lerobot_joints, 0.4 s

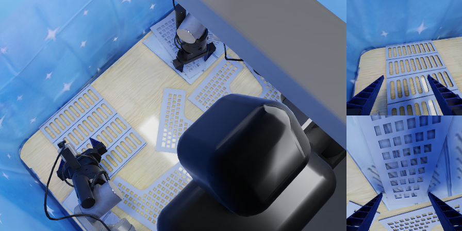R joints -50 -46 43 -59 -65 77 -57, 408 -327 19, 1 1 -100, -30 -95 -1, 103. L joints 3 8 -1 -118 14 54 96, 441 203 111, 79 -15 -59, -17 -98 2, 103. Camera 89 97 1156, 19 -19 -96, -70 -71 0
{"right_j1.pos": -50.1, "right_j2.pos": -46.3, "right_j3.pos": 43.4, "right_j4.pos": -58.9, "right_j5.pos": -65.2, "right_j6.pos": 77.0, "right_j7.pos": -56.6, "right_grip.pos": 99, "left_j1.pos": 2.6, "left_j2.pos": 7.7, "left_j3.pos": -0.7, "left_j4.pos": -118.2, "left_j5.pos": 13.7, "left_j6.pos": 54.2, "left_j7.pos": 96.1, "left_grip.pos": 99}

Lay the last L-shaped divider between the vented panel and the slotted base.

{"right_j1.pos": -50.0, "right_j2.pos": -46.2, "right_j3.pos": 43.6, "right_j4.pos": -58.6, "right_j5.pos": -65.2, "right_j6.pos": 77.0, "right_j7.pos": -56.8, "right_grip.pos": 97, "left_j1.pos": 2.6, "left_j2.pos": 7.7, "left_j3.pos": -0.7, "left_j4.pos": -118.2, "left_j5.pos": 13.7, "left_j6.pos": 54.2, "left_j7.pos": 96.1, "left_grip.pos": 100}
